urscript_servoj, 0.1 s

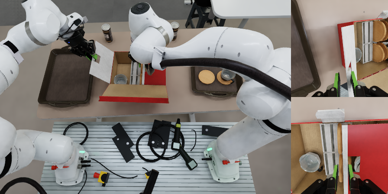R joints 24 1 22 -112 -3 116 54, 401 -6 164, 0 0 -100, -9 -100 0, 25. L joints -11 -20 0 -132 -26 111 4, 418 238 220, -10 -39 -92, -7 -92 39, 25. Camera -151 -9 959, 42 0 -91, -4 -100 -1
servoj([0.4176, 0.0163, 0.3885, -1.9555, -0.0460, 2.0285, 0.9358]) # right
rq_move(183) # right
servoj([-0.1879, -0.3467, -0.0070, -2.3031, -0.4473, 1.9293, 0.0710]) # left
rq_move(181) # left

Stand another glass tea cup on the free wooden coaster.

servoj([0.4527, 0.0771, 0.4157, -1.8877, -0.0828, 2.0088, 1.0141]) # right
rq_move(185) # right
